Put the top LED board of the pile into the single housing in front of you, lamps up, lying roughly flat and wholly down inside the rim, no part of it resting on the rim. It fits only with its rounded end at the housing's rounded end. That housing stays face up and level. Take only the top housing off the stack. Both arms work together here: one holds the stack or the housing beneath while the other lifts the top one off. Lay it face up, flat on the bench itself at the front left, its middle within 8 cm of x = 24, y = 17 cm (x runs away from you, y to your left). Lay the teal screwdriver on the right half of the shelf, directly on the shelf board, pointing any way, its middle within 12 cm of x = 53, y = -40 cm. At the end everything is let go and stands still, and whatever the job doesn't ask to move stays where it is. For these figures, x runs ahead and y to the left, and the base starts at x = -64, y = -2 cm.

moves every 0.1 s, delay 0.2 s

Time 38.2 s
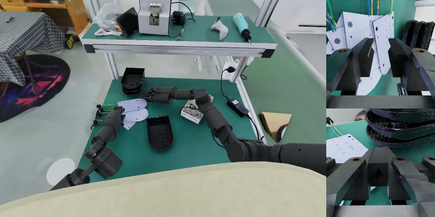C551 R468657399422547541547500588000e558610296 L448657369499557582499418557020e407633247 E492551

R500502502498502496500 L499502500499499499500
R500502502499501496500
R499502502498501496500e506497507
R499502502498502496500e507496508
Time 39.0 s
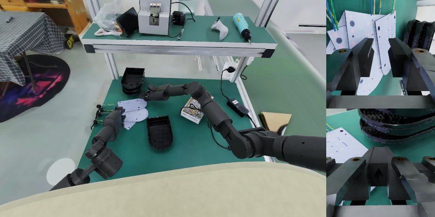C551 R468659401430558543552499585000e560608300 L448657369499557582498418557020e407633248 E492551

Re505500503
Re506501503
hold
hold
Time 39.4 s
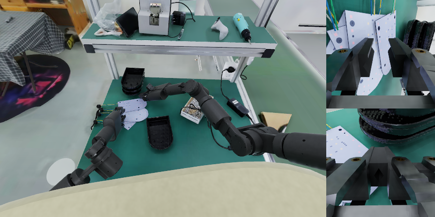C551 R467659401432560543553499585000e559606301 L448657369499557582498418557020e407633248 E492551

hold
hold
L500501500
L500502500
L500503500
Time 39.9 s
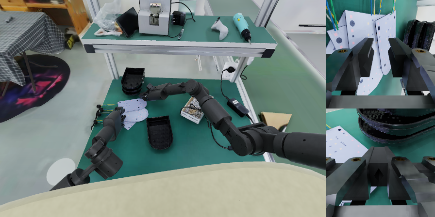C551 R468659401433560543553499585000e560606302 L448658369499558582498418558020e407633248 E492551

L500503500
L500503500
L500503500
L500503500
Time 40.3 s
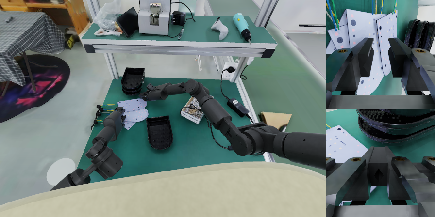C551 R468659401433560543553499585000e560606302 L448658369500558582498418558020e407633247 E492551

L500502500
L500503500
L500503500
L499503500
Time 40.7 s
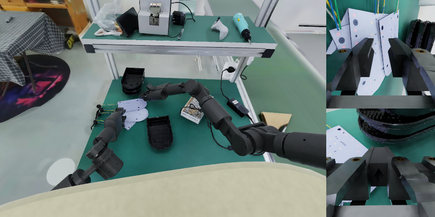C551 R468659401433560543553499585000e560606302 L448660369500557582498418557020e407633247 E492551

L499503500
L500503500
L500504500
L500500500
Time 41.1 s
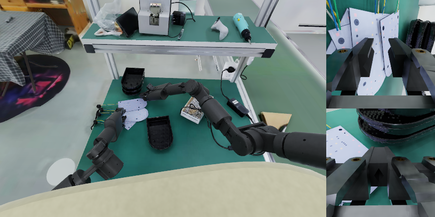C551 R468659401433560543553499585000e560606302 L448660370500557582498418557020e407633247 E492551

L500500500
hold
hold
hold
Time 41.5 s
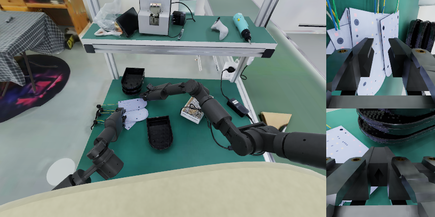C551 R468659401433560543553499585000e560606302 L448660370500557582498418557020e407633247 E492551

R500501500
R500503500
R500503500
R500503500
R500503500e508501503
R500503499e509501504
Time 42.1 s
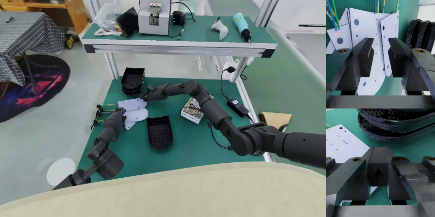C551 R468661401433560543553499585000e561606302 L448660370500557582498418557020e407633247 E492551

R501503500
R501503500
R500503500
R500503500
